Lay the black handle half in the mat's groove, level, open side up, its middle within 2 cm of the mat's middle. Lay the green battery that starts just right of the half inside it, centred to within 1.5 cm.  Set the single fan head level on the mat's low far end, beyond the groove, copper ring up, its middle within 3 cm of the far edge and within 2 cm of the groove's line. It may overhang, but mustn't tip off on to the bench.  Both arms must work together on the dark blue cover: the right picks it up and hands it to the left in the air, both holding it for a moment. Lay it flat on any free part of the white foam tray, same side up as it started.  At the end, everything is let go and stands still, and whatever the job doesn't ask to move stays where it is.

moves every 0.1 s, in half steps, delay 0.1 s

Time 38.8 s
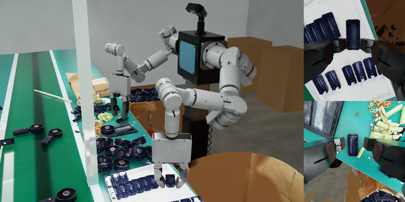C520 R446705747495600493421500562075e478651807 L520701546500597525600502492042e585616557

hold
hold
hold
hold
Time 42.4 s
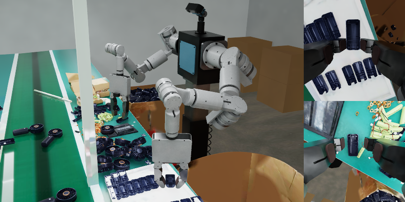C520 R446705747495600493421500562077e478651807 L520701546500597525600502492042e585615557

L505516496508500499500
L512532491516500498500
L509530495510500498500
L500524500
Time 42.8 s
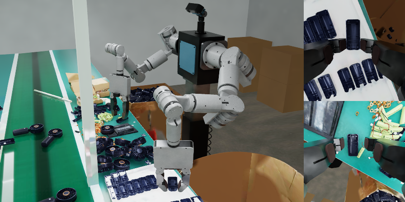C520 R446705747495600493421500562078e478651807 L523706545502595532600501491042e582615558

L498514501500500500529
L500504500500500500529
L500500500500500500507
hold
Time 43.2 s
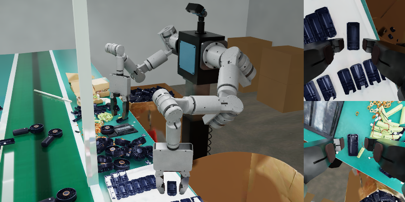C520 R446705747495600493421500562077e478651807 L522707545501595532600501491069e581615558

hold
hold
hold
hold
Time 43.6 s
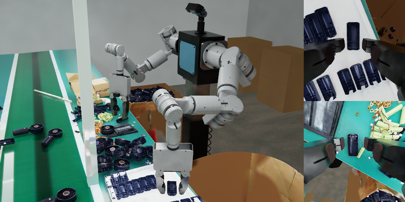C520 R446705747495600493421500562075e478651807 L522707545501595532600501491069e581615558

hold
hold
hold
hold
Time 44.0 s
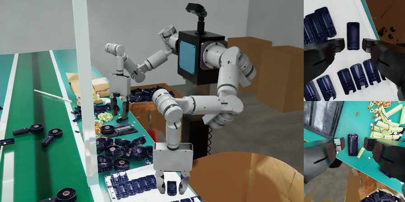C520 R446705747495600493421500562075e478651807 L522707545501595532600501491069e581615558

hold
hold
hold
hold
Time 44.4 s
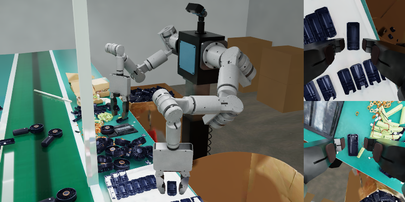C520 R446705747495600493421500562076e478651807 L522707545501595532600501491069e581615558

hold
hold
hold
hold
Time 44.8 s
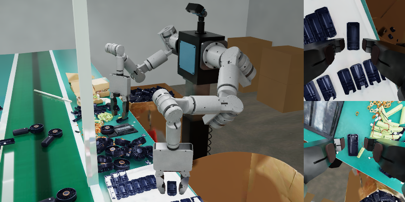C520 R446705747495600493421500562077e478651807 L522707545501595532600501491069e581615558

hold
hold
hold
hold
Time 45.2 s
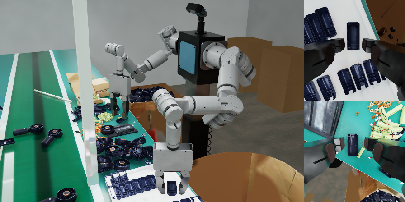C520 R446705747495600493421500562078e478651807 L522707545501595532600501491069e581615558

hold
hold
hold
hold
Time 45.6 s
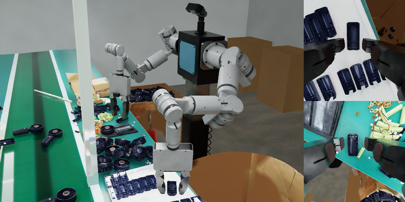C520 R446705747495600493421500562077e478651807 L522707545501595532600501491069e581615558

hold
hold
hold
hold
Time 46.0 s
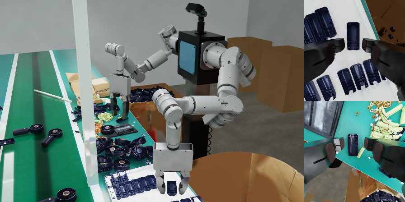C520 R446705747495600493421500562076e478651807 L522707545501595532600501491069e581615558

hold
hold
hold
hold
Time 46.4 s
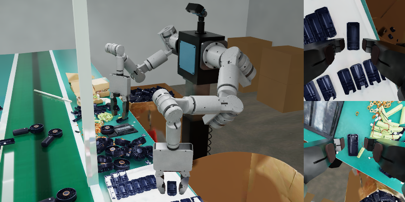C520 R446705747495600493421500562075e478651807 L522707545501595532600501491069e581615558

hold
hold
hold
hold
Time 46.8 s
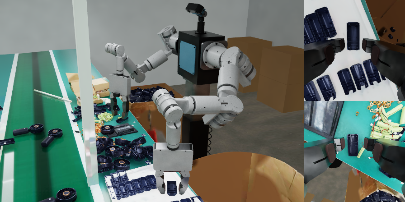C520 R446705747495600493421500562075e478651807 L522707545501595532600501491069e581615558

hold
hold
hold
hold
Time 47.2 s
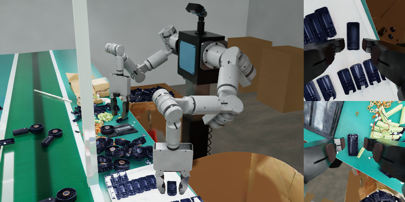C520 R446705747495600493421500562076e478651807 L522707545501595532600501491069e581615558

hold
hold
hold
hold
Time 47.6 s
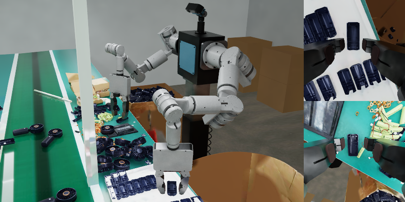C520 R446705747495600493421500562077e478651807 L522707545501595532600501491069e581615558

hold
hold
hold
hold
